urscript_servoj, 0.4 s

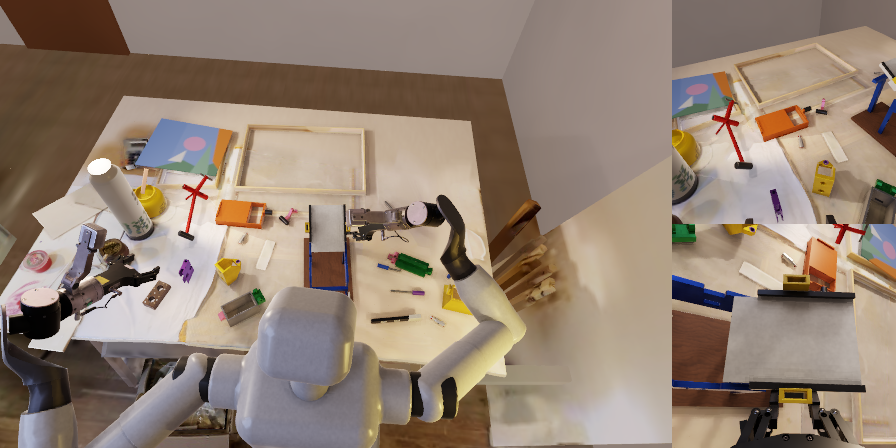R joints 63 45 -45 -101 13 27 71, 467 -65 189, 27 69 -68, 88 11 46, 28. L joints 80 42 -111 -122 -64 52 -58, 261 441 267, 76 -29 -58, -37 -93 -3, 71. Camera -195 -36 1152, 57 1 -82, 6 -100 3
servoj([1.1016, 0.7940, -0.7799, -1.7714, 0.2250, 0.4727, 1.2314]) # right
rq_move(154) # right
servoj([1.3992, 0.7397, -1.9402, -2.1304, -1.1212, 0.8998, -1.0095]) # left
rq_move(0) # left

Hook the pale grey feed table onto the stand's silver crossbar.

servoj([1.2370, 0.7298, -0.9038, -1.5948, 0.2891, 0.5052, 1.3301]) # right
rq_move(197) # right
